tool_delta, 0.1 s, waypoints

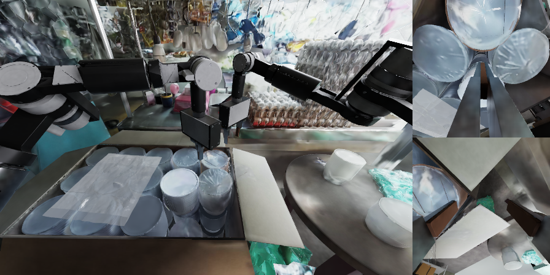R 112 343 517, 0 100 0, 72 0 69, 73. L -23 342 389, 0 100 0, 69 0 -72, 0. Base. Camera 450, 0 55 83, 100 0 0

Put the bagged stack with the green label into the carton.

R500500504500500500501 L501501504500500501500 B500500500
